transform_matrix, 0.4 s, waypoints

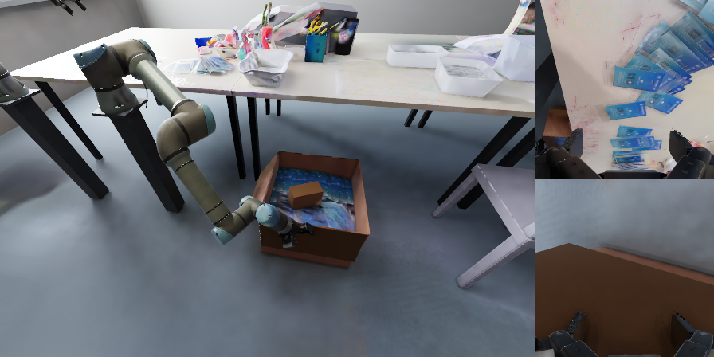R -227 -1170 -438, 29 -47 -83, -11 85 -52, 87. L 416 93 274, 3 -57 -82, 100 6 0, 87. Camera -739 -1131 450, 68 15 -72, 20 -98 -2
right matrix: -0.952 -0.110 0.285 -0.227 -0.239 0.848 -0.473 -1.170 -0.190 -0.519 -0.834 -0.438; gripper: 0.087
left matrix: -0.050 0.998 0.031 0.416 0.816 0.058 -0.575 0.093 -0.576 -0.004 -0.818 0.274; gripper: 0.087

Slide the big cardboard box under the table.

right matrix: -0.950 -0.116 0.288 -0.215 -0.247 0.846 -0.472 -1.172 -0.189 -0.520 -0.833 -0.433; gripper: 0.088
left matrix: -0.050 0.998 0.031 0.416 0.815 0.059 -0.576 0.094 -0.577 -0.003 -0.817 0.274
